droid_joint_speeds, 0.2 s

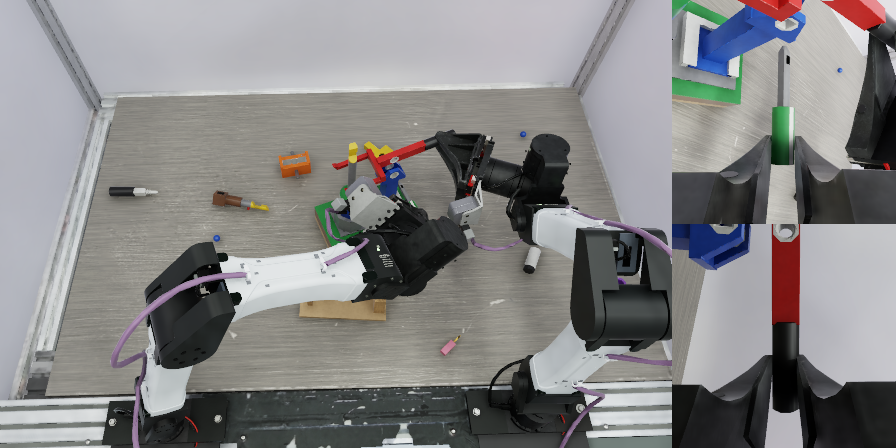R joints -2 93 43 42 -67 -101, 414 -176 220, 42 91 -5, -4 7 100, 18. L joints -70 112 87 -20 -57 -89, 293 -123 178, 92 -7 -39, 25 -66 71, 16. Camera -182 16 959, 51 -1 -86, -3 -100 -1

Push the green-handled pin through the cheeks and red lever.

[0.00, -0.01, 0.00, -0.01, 0.00, 0.00, 0.95, 0.00, 0.00, 0.00, 0.00, 0.00, 0.00, 1.00]
